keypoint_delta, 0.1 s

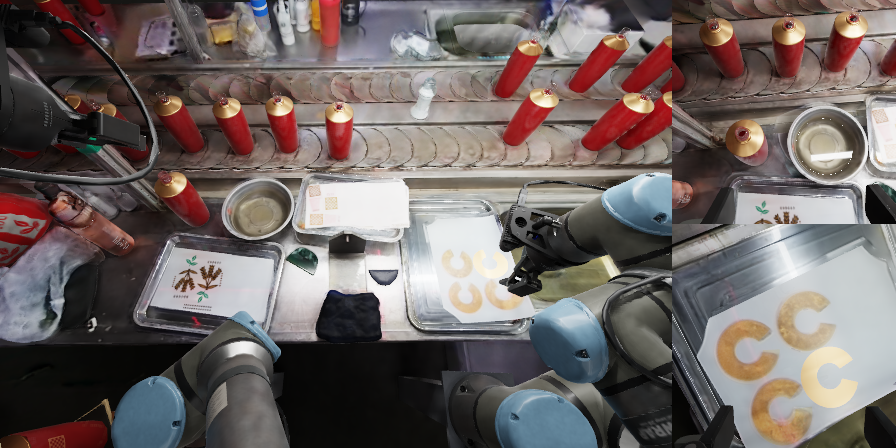R 366 591 193, -1 99 11, 41 -9 91, 87. L -335 330 298, 3 88 48, 100 -1 -6, 88. Camera 756, -1 90 44, 100 1 0

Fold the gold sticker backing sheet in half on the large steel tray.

R501548480528494470478510486
